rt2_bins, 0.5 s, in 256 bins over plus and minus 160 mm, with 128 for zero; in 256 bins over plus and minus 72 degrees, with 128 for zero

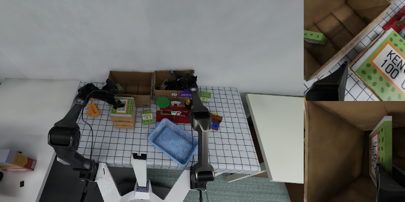R 548 -115 107, 26 51 -82, 12 -86 -50, 10. L 368 190 197, 32 -46 -82, -70 -71 12, 100. Camera -155 -40 1026, 54 3 -84, 7 -100 2

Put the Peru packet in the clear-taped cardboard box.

0 128 128 128 128 128 127 255 128 128 128 128 128 128 1
